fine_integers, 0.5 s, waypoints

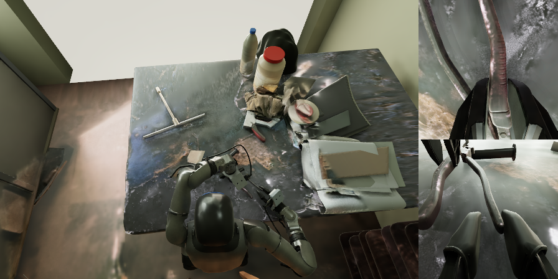R 184 -210 27, 78 59 -19, 60 -80 -1, 19. L 230 -103 41, -13 -25 -96, -47 87 -16, 16. Camera -97 17 1045, 48 -1 -88, -6 -100 -1
18416,-20989,2740,-20423,-6763,-16773,1860,23014,-10283,4062,7001,-28501,3193,1646

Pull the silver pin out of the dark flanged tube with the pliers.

18293,-20403,4559,-20180,-7093,-16715,1776,23148,-10692,5971,7631,-28360,3380,0
